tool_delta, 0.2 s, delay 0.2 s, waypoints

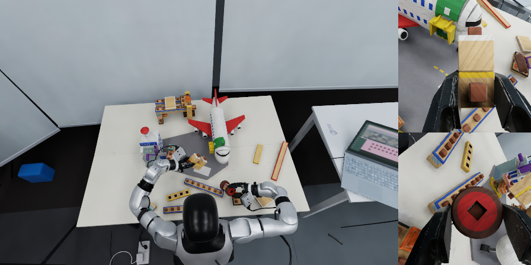R 134 1019 288, -89 45 10, -32 -75 58, 52. L -58 958 418, 81 48 35, 49 -20 -85, 31. Camera 1153, -2 85 52, 100 2 0

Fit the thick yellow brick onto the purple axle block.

R538512538509506486488 L499500500500500500487
